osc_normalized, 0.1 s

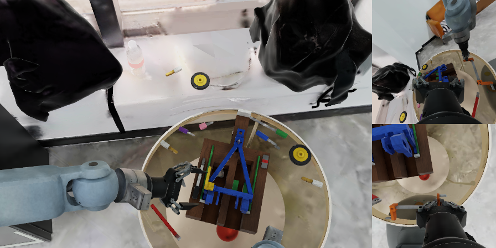R 248 -134 73, 1 -1 -100, -1 -100 0, 9. L 361 69 283, 42 -67 -60, -86 -9 -50, 86. Camera 129 17 1232, 37 15 -92, 39 -92 0

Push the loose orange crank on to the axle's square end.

[0.018, 0.010, 0.073, 0.020, -0.026, 0.018, 1.00, 0.000, 0.000, 0.000, -0.081, 0.118, 0.115, -0.67]
